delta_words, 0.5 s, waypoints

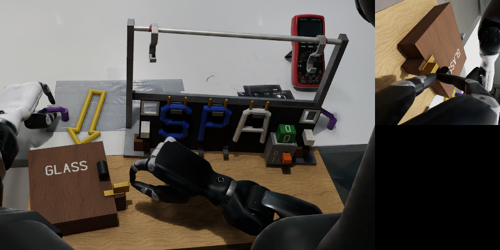R -33 633 495, -83 55 7, -52 -82 24, 0, tips -6 97 165, -5 126 173, -16 96 119, -34 97 119, -51 98 109. L -215 686 722, 39 75 54, -20 -50 84, 18, tips -14 96 169, -14 142 176, 1 103 122, 22 107 121, 38 110 118. Camera 719, 7 70 71, 99 -10 0

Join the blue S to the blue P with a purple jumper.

R left 1 up 2 tipaway 0i500500500 L down 1 tipaway 0 close 18t500503499i500497499
